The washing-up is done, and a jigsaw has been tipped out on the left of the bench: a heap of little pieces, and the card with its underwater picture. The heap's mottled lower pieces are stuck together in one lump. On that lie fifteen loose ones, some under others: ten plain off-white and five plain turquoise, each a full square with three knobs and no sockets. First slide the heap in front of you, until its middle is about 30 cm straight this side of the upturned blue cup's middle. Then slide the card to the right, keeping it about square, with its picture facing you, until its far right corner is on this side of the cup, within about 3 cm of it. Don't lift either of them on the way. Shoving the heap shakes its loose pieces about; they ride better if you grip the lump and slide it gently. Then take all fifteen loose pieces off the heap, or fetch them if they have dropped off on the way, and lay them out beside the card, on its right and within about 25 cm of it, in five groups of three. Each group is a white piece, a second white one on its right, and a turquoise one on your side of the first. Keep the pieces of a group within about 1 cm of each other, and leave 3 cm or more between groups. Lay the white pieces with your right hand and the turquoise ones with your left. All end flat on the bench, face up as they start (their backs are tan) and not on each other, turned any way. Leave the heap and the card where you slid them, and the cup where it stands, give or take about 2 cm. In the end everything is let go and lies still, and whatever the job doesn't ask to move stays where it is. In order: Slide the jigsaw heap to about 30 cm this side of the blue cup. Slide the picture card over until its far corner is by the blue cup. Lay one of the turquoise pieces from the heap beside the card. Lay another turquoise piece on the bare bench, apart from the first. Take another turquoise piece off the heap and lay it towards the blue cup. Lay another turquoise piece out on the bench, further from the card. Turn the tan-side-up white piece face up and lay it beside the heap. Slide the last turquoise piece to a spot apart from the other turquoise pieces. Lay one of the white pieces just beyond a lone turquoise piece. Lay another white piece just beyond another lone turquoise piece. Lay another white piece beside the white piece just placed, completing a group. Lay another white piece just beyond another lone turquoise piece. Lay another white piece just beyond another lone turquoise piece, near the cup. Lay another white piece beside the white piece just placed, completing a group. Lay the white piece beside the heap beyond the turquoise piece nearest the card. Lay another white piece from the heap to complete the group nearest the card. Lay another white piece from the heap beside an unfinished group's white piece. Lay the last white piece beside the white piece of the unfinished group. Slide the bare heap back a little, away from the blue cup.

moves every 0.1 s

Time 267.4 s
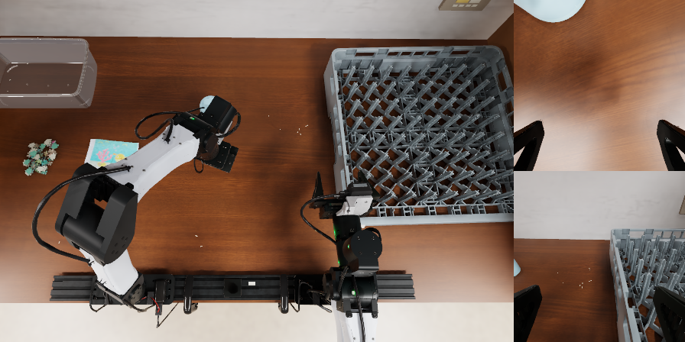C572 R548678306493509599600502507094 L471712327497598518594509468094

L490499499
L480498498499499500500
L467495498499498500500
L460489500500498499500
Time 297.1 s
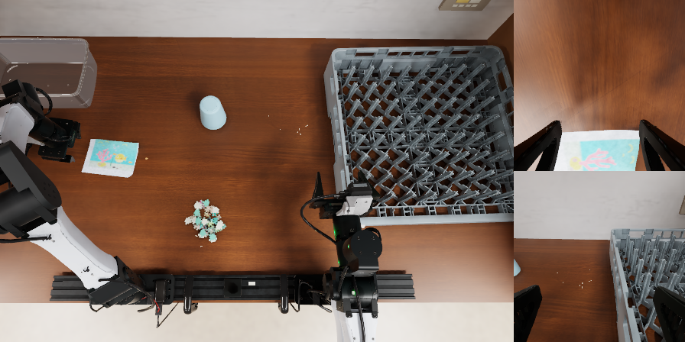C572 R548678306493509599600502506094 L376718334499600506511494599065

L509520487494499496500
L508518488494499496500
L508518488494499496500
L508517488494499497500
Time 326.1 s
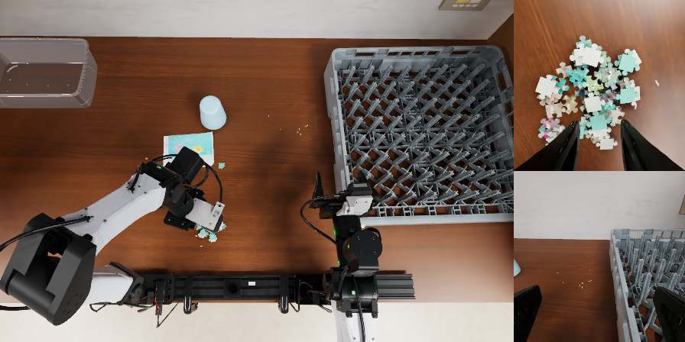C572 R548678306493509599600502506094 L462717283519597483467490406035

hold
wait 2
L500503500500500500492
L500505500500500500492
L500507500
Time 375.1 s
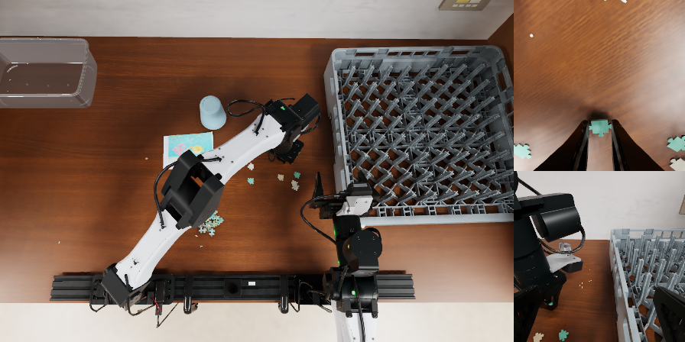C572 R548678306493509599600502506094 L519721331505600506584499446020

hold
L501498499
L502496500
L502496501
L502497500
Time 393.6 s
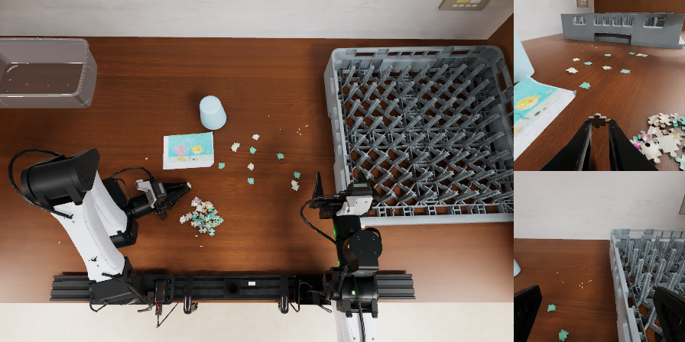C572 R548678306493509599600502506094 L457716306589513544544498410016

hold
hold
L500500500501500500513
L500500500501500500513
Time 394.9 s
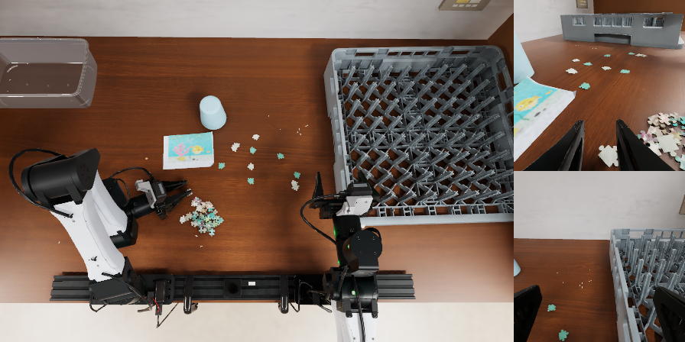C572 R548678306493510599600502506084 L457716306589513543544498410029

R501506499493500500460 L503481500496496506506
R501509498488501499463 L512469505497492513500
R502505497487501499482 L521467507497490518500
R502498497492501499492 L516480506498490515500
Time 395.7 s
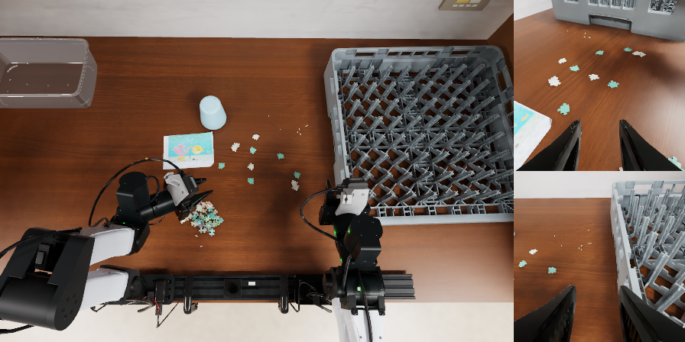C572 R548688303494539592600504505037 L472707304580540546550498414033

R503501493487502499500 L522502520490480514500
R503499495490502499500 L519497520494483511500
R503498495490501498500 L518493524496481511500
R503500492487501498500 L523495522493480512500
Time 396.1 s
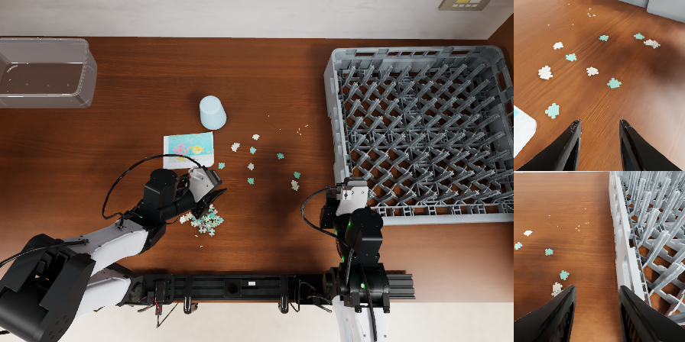C572 R548691300495554584600505503037 L481710306568556547558497419033

R503498494489501498500 L520493519495483509500
R503497494490501498500 L521493521495482509500
R503499491487501498500 L524499518491481511500
R503498493490501498500 L522497515494484509500
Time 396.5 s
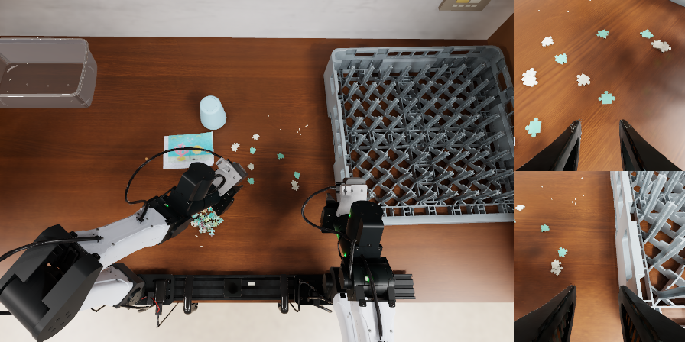C572 R549694296496568573600505502037 L491710308555569547566498425033

R503496493490501498500 L524493518495483508500
R503497490487501498500 L527495516492482510500
R502495493490500498500 L524495514494485507500
R502495493489500498500 L527491515495484506500
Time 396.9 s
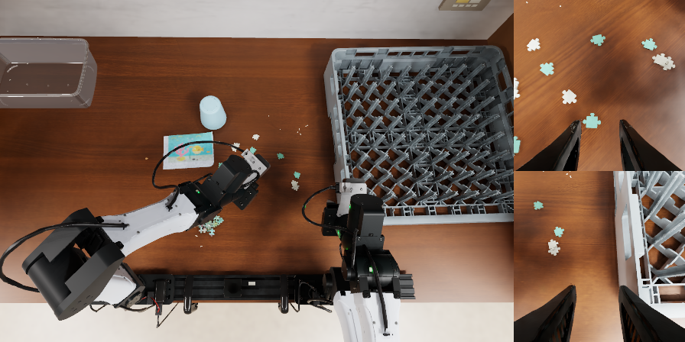C572 R549695292496578563600504500037 L499711310544578544572499431033

R503495489487500498500 L529494513492483508500
R503495492490500498500 L527494512494486506500
R503493492490500498500 L530493513495485505500
R503494489487499497500 L531494512492485507500
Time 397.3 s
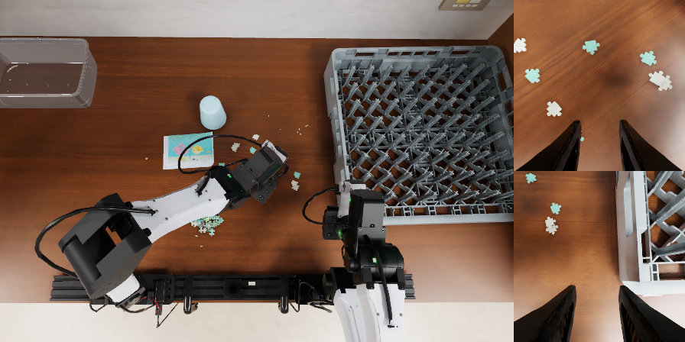C572 R549696287496588548600504499037 L509711312528588537580500440033

R502493493490499497500 L529494510494487504500
R503492492490499497500 L532494510494486504500
R503492488487499497500 L533495509491485506500
R502492492490499498500 L531495510495488504500
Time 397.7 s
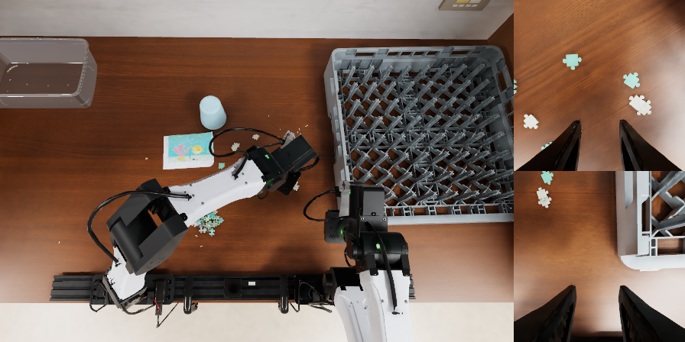C572 R550696282497594534600503498037 L518711314518594529585500447033

R502491494490499498500 L529498508494488503500
R502491492490498498500 L524498506491487505500
R502491494491498498500 L525500506493489503500
R502491495493498498500 L523503504494490502500
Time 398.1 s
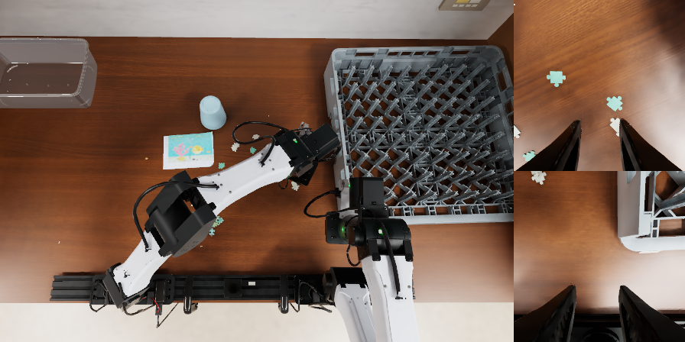C572 R550695278498598519600503498037 L527711317508598520590501457033

R503491495493498498500 L518504500494491502500
R502492497495499498500 L514502500496493501500
R502494501 L509505498498495500500
R502495503 L505506497500497500500
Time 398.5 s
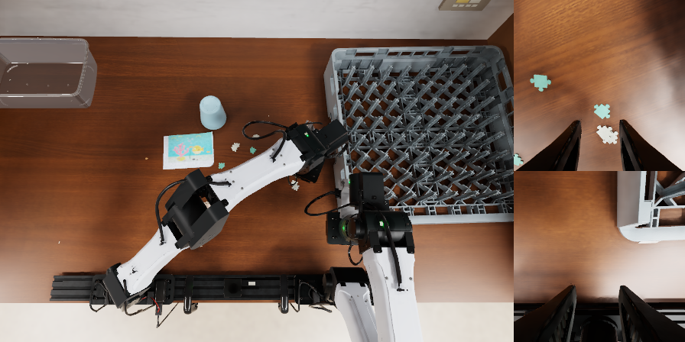C572 R550694276498599513600502498037 L530713317507599515592500461033

R501495502 L503506497
R501495502 L501508497
R501495502 L500511496
R501496502 L499513495500498503500
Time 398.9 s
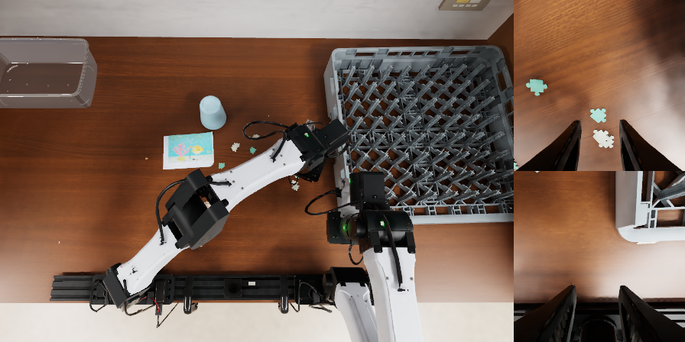C572 R550693277499599513600502498037 L532713318509598516592498462033

R500498501 L496515494500498504500
L497515494500498504500
L496513493499499504500
L497511494499499504500
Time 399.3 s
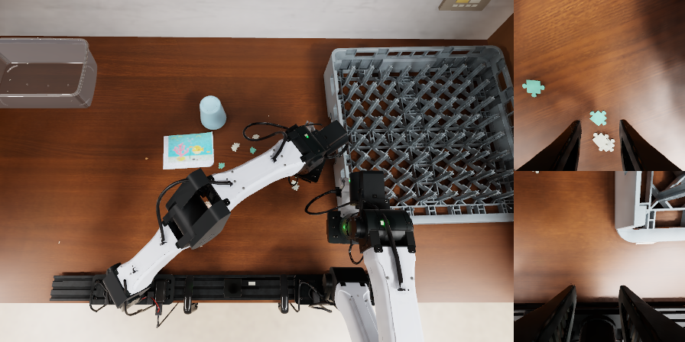C572 R551693277499599514600501499037 L532715318508598516592498462033

L497510494500499503500
L497510494500499503500
L496508494500499504500
L497506494500499503500
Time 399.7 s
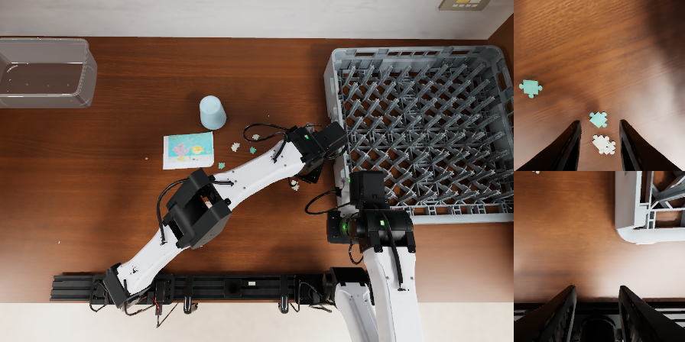C572 R551693277499599514600501499037 L532716318508598515592498462033

L497505495500499503500
L497505496500499503500
L497502499
L496502501
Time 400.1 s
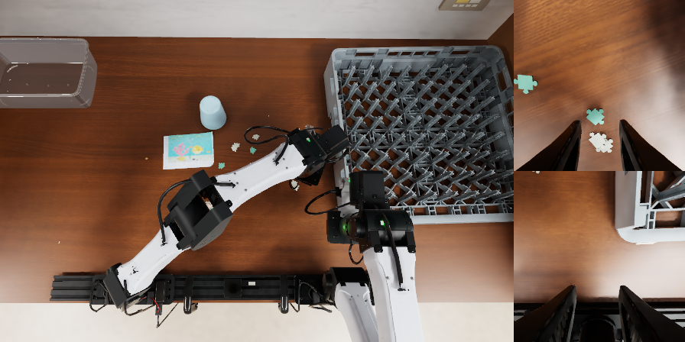C572 R550693277499599514600501499037 L532717317507599515593499462033

L497502501
L498502500
L499502500
hold
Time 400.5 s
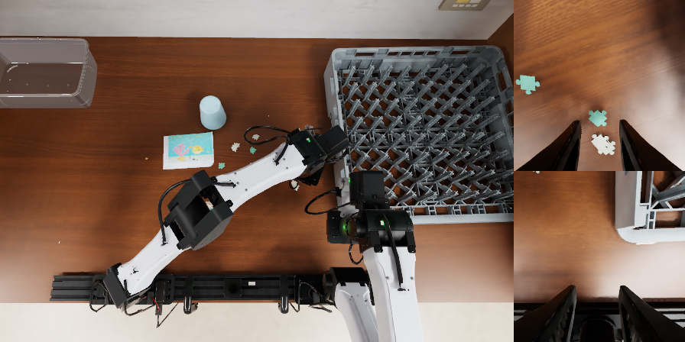C572 R550693277499599514600501499037 L531717317506599516593500463033

hold
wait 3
L499500500
L498502499
L498504499
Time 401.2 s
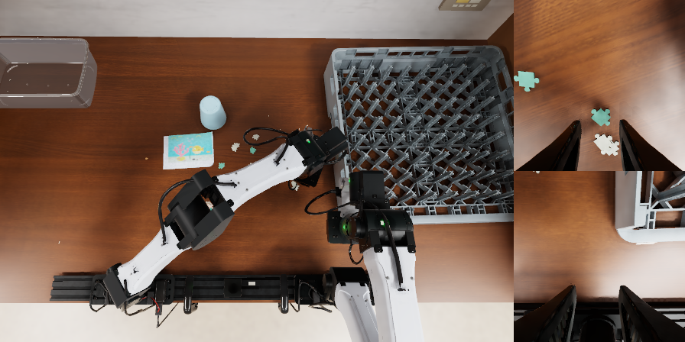C572 R550693277499599514600501499037 L530719316504599515593502463033

L500503500
L503499502
L503497503
L504495503
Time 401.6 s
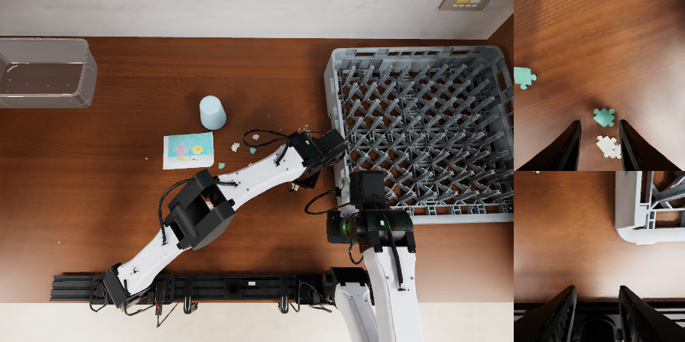C572 R550693277499599514600501499037 L529721315503599514593502463033

L504495503502500497500
L504495503502500497500
L504494503
L504492503
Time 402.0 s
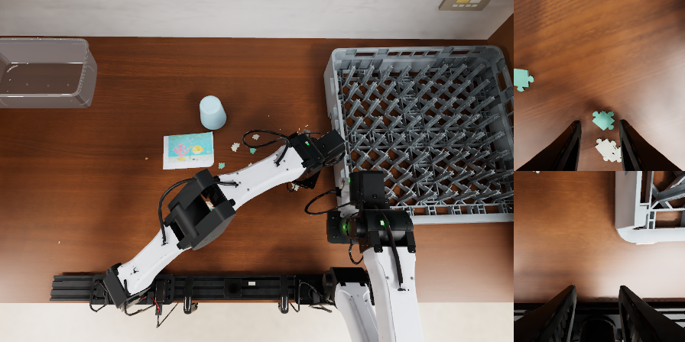C572 R550693277499599514600501499037 L529721315503599514593502463033

L503492503
L503492503
L502492502
L502493501
L502493501
L502493501
L501493501
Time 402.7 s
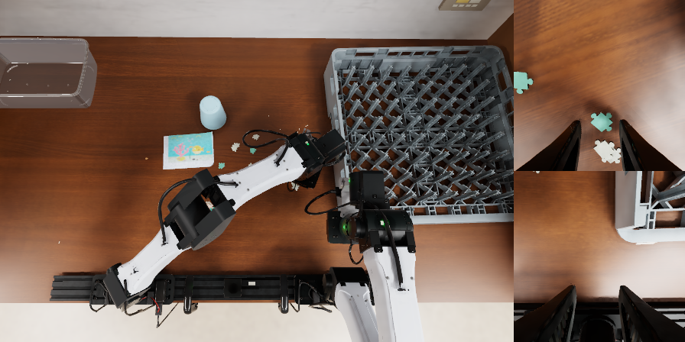C572 R550693277499599514600501499037 L530721316504599515593501463033

L501494501
L501496501
hold
hold
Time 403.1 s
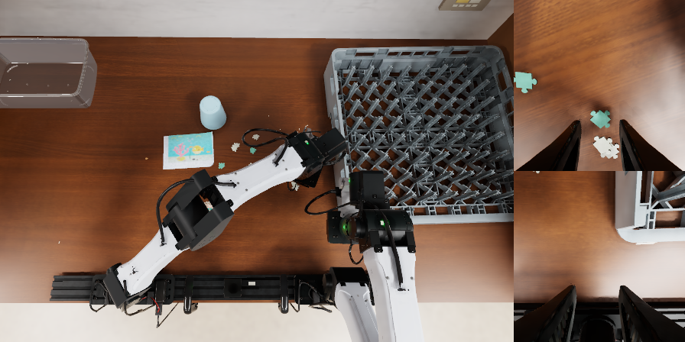C572 R550693277499599514600501499037 L530719316506599516593501463033

hold
L500503500500500501491
L501506500500500501491
L501507501500500501495
L501509501
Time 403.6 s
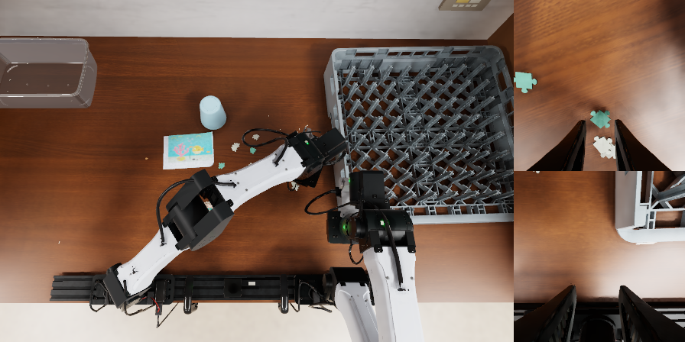C572 R550693277499599514600501499037 L530719316506599516593501463025

L501510501
L500511500
L499511499
L498511499
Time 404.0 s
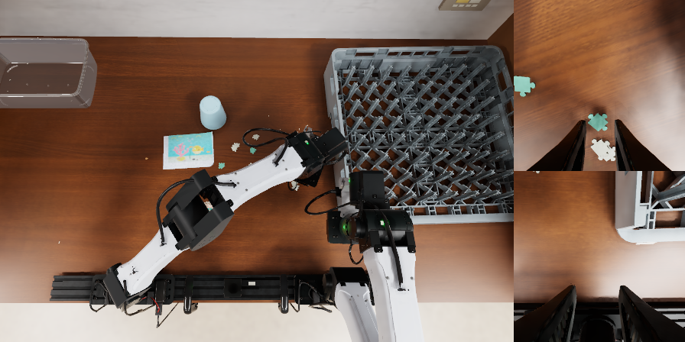C572 R550693277499599514600501499037 L531719317507598517593500463025

L498511499
L498511499
L498511499
L498511498
L498510499
L498510498
L499508498
L500504499
